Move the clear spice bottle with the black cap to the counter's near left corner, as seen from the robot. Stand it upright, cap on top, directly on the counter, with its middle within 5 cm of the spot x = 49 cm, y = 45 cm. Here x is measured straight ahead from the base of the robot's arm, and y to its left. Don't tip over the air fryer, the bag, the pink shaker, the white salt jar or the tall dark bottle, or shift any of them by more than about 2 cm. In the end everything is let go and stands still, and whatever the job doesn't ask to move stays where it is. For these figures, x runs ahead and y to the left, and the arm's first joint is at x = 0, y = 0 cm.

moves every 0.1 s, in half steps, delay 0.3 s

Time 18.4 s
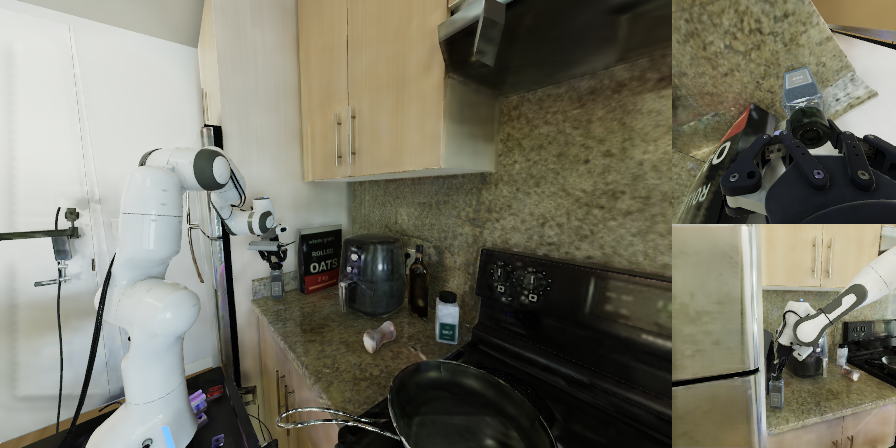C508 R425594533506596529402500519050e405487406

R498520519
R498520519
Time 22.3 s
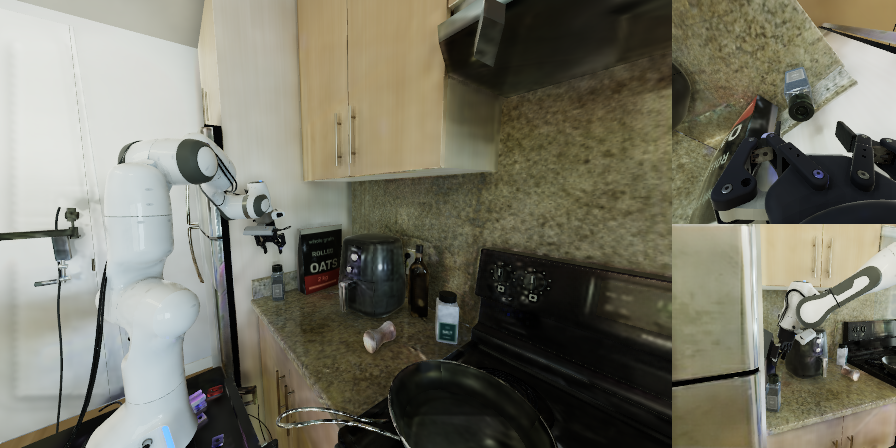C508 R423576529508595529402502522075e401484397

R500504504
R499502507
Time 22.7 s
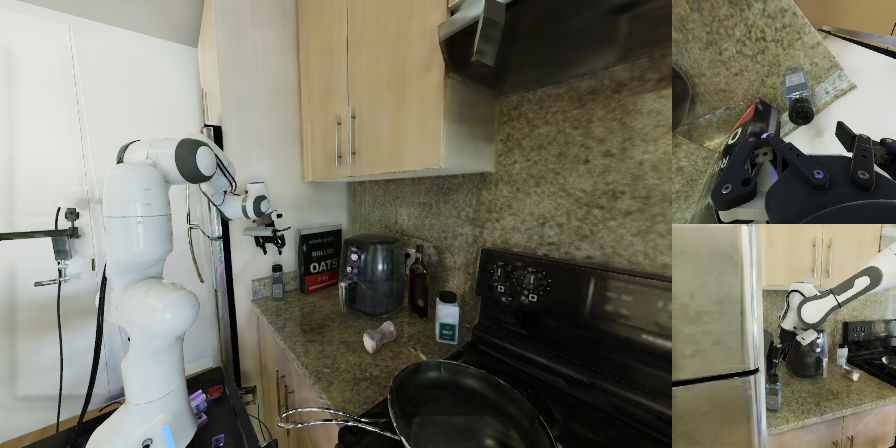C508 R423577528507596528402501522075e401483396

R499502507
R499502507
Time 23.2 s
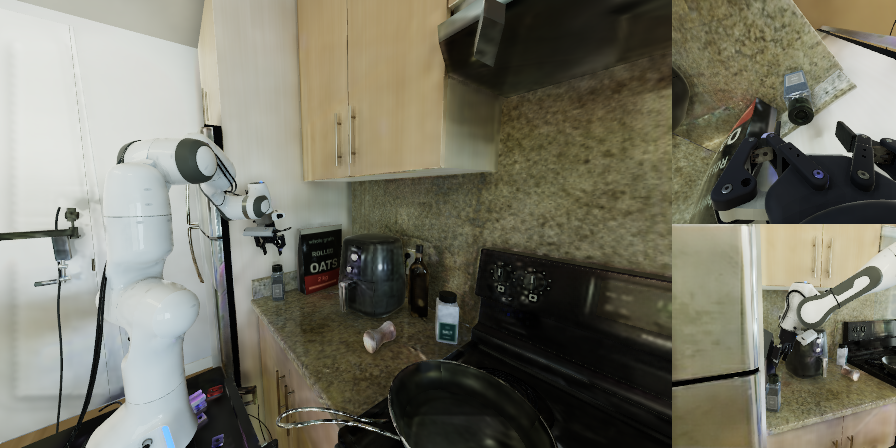C508 R423577528507596529402501521075e401483396

hold
hold
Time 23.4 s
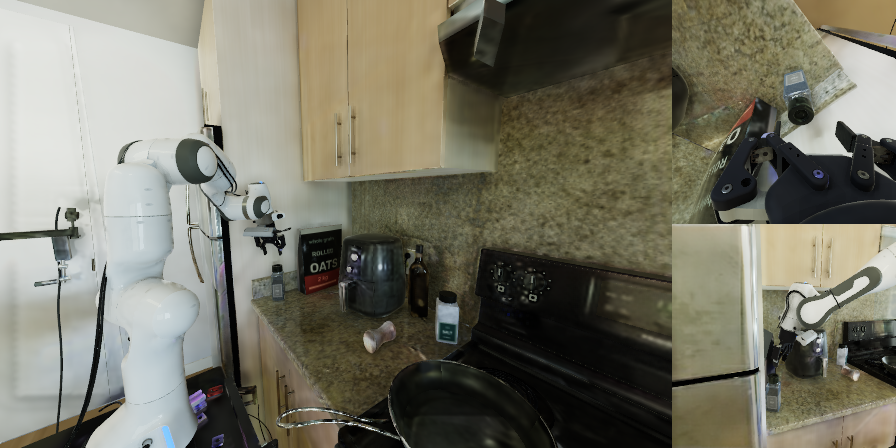C508 R423578529507596529402501521075e401484397

hold
hold
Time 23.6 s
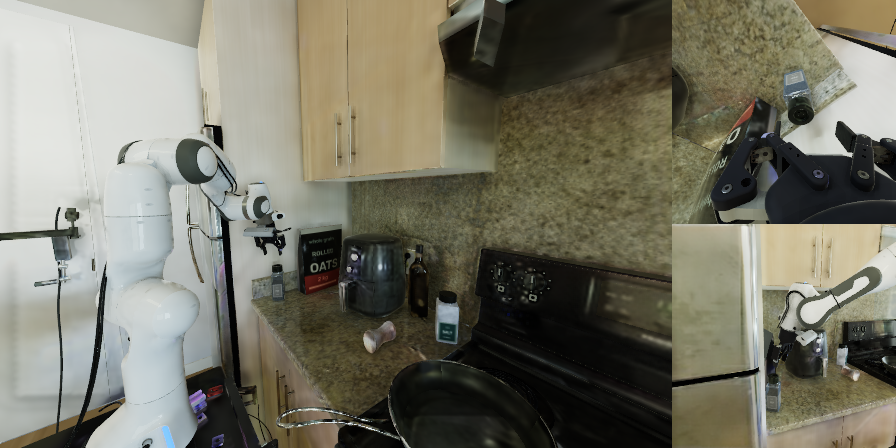C508 R423578529507595529402500521075e401484397

hold
hold
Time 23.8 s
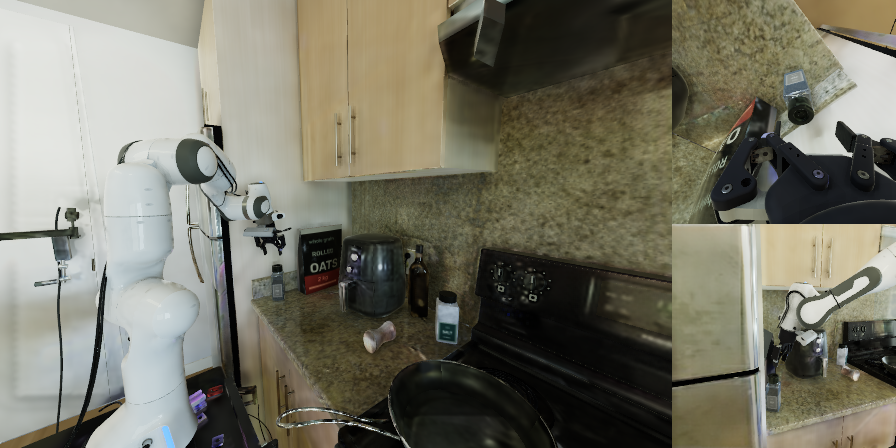C508 R423578529507595529402500521075e401484397

hold
hold
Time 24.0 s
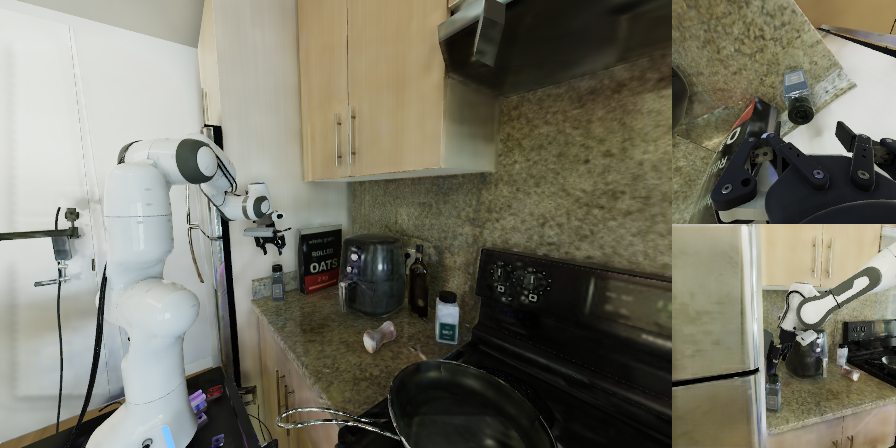C508 R423578529507595529402500521075e401484397

hold
hold
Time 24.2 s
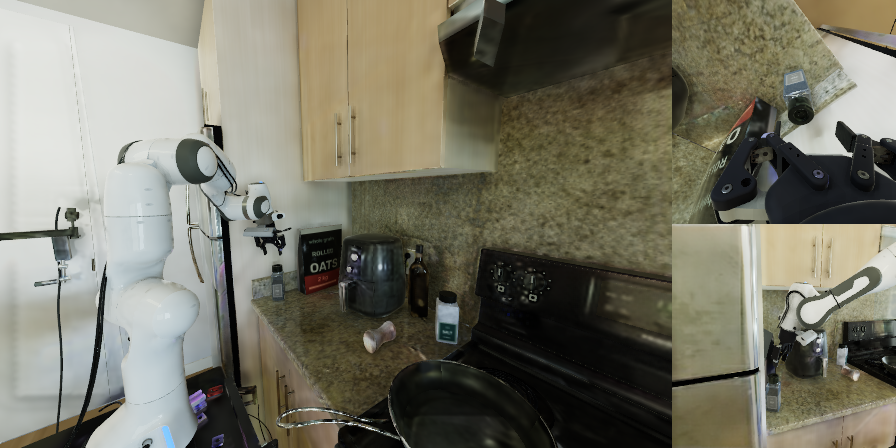C508 R423578529507595529402500521075e401484397

hold
hold
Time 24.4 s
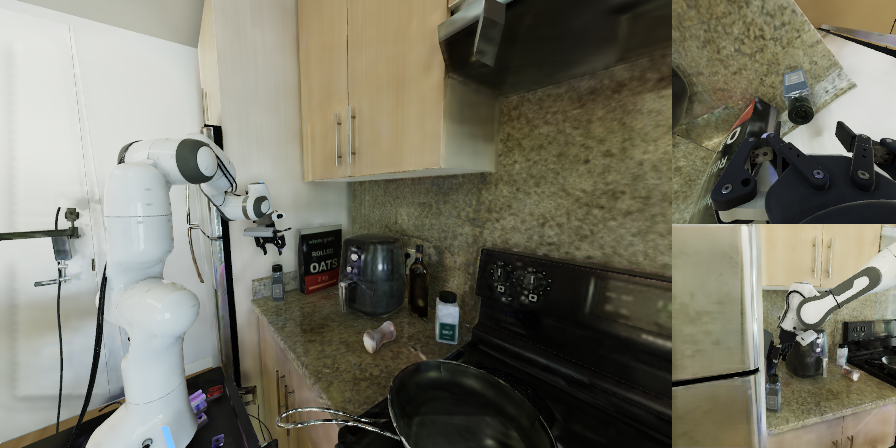C508 R423577529507595529402500521075e401484397

done
